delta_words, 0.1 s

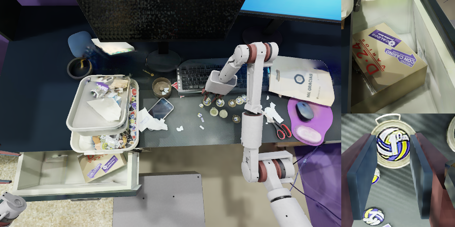R 190 668 245, 0 100 -1, 97 0 -23, 22. L -500 586 -40, 91 39 -12, -13 1 -99, 78. Camera 704, 3 97 25, 100 -3 0

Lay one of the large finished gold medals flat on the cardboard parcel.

R tipaway 0 open 2 L right 0 tipaway 0 close 1
